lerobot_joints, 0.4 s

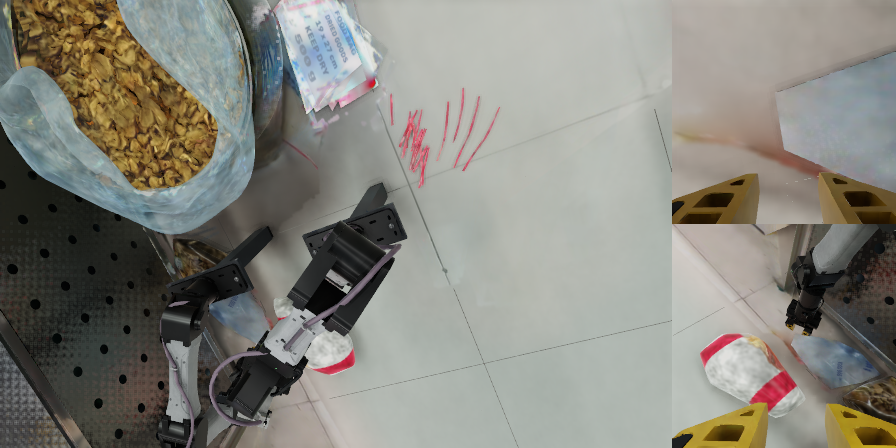R joints 123 57 31 -8 -6 -17, -189 69 522, -53 62 -57, 67 73 17, 26. L joints 154 172 98 -18 0 40, -357 363 72, 3 -3 -100, 92 40 2, 28. Camera 256 -500 1303, -22 33 -92, -40 -89 -23
{"right_j1.pos": 122.8, "right_j2.pos": 57.5, "right_j3.pos": 30.7, "right_j4.pos": -8.4, "right_j5.pos": -5.9, "right_j6.pos": -16.7, "right_grip.pos": 28, "left_j1.pos": 153.5, "left_j2.pos": 171.6, "left_j3.pos": 97.8, "left_j4.pos": -18.5, "left_j5.pos": 0.0, "left_j6.pos": 40.0, "left_grip.pos": 30}

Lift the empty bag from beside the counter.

{"right_j1.pos": 125.2, "right_j2.pos": 59.4, "right_j3.pos": 30.0, "right_j4.pos": -4.6, "right_j5.pos": -5.3, "right_j6.pos": -18.2, "right_grip.pos": 27, "left_j1.pos": 153.7, "left_j2.pos": 175.4, "left_j3.pos": 101.3, "left_j4.pos": -17.0, "left_j5.pos": 0.0, "left_j6.pos": 39.2, "left_grip.pos": 30}
